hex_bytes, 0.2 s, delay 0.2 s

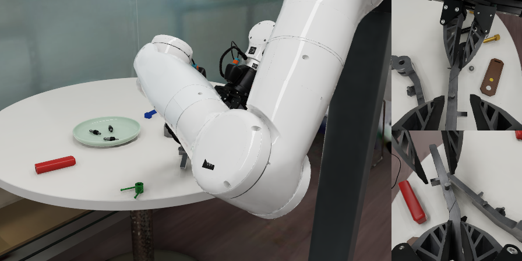R 56 392 940, -52 70 -49, -68 1 73, 13. L 22 369 878, 31 70 64, 90 0 -44, 29. Camera 465, 0 39 92, 100 0 0

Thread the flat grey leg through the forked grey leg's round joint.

7F9801803800800800FFF800800800800800800BE8
